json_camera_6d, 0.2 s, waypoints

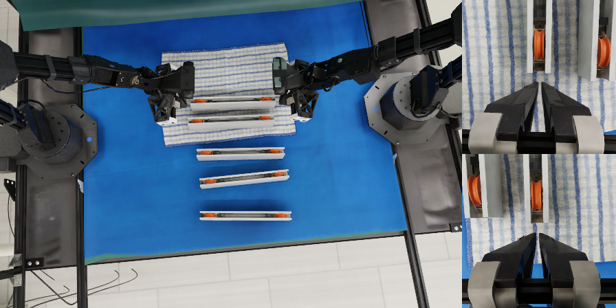R 141 -144 975, -45 19 87, -1 -98 21, 2. L -130 -136 975, 45 19 88, 2 98 -22, 2. Camera 959, -1 -21 -98
{"right": {"position": [0.141, -0.144, 0.975], "rotation": [-0.895, -0.084, -0.439, -0.011, -0.977, 0.211], "gripper": 0.002}, "left": {"position": [-0.130, -0.136, 0.975], "rotation": [0.895, -0.114, -0.432, 0.020, 0.976, -0.216], "gripper": 0.002}}

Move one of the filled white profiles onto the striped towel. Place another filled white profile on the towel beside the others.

{"right": {"position": [0.140, -0.144, 0.974], "rotation": [-0.895, -0.080, -0.439, -0.016, -0.977, 0.211], "gripper": 0.002}, "left": {"position": [-0.131, -0.137, 0.976], "rotation": [0.894, -0.119, -0.432, 0.025, 0.976, -0.216], "gripper": 0.002}}
